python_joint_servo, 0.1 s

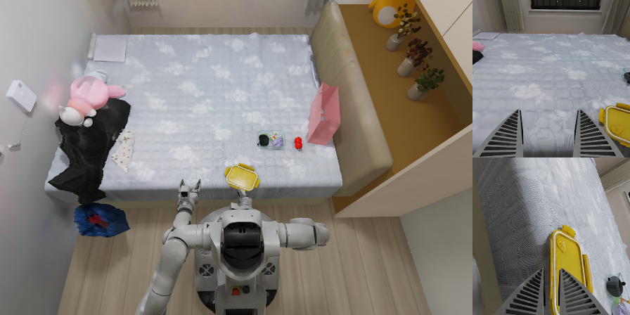R joints -42 -42 -83 -138 1 -78 -41, 355 -14 43, 80 19 -57, 60 -26 76, 21. L joints 116 20 -14 -164 -31 36 20, 361 259 210, 87 0 -50, 1 -100 1, 86. Camera -153 39 1501, 46 -2 -89, -2 -100 2
right.servo_j([-0.731, -0.725, -1.455, -2.405, 0.019, -1.361, -0.719])
right.gripper.move(0.021)
left.servo_j([2.032, 0.354, -0.243, -2.867, -0.538, 0.623, 0.342])
left.gripper.move(0.086)

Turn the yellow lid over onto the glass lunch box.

right.servo_j([-0.700, -0.703, -1.446, -2.345, 0.031, -1.324, -0.692])
left.gripper.move(0.087)
